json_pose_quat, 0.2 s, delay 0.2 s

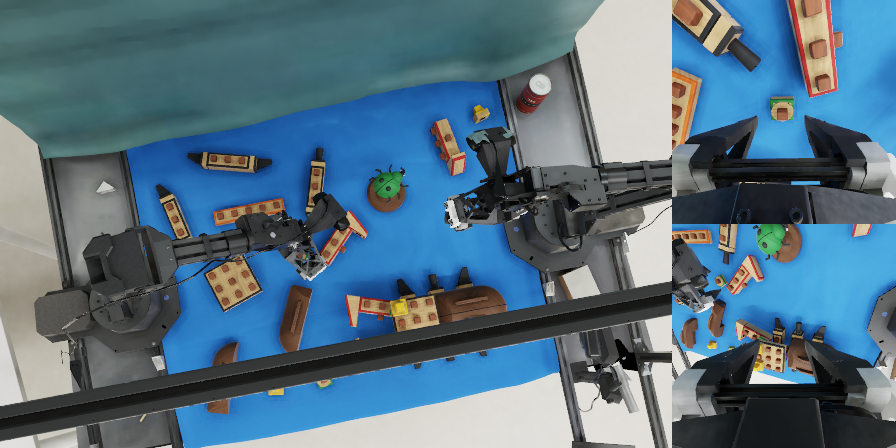R 8 -225 275, 3 33 -94, 6 -94 -33, 54. L 41 95 44, 0 -1 -100, -87 -49 1, 55. Camera -193 47 1399, 20 -3 -98, -18 -98 0
{"right": {"position": [0.008, -0.225, 0.275], "rotation": [0.167, -0.985, -0.027, -0.018], "gripper": 0.054}, "left": {"position": [0.041, 0.095, 0.044], "rotation": [0.003, 0.864, -0.503, 0.000], "gripper": 0.055}}

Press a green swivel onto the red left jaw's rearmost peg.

{"right": {"position": [0.009, -0.224, 0.270], "rotation": [0.158, -0.987, -0.029, -0.021], "gripper": 0.056}, "left": {"position": [0.041, 0.096, 0.028], "rotation": [-0.003, 0.865, -0.501, -0.002], "gripper": 0.056}}
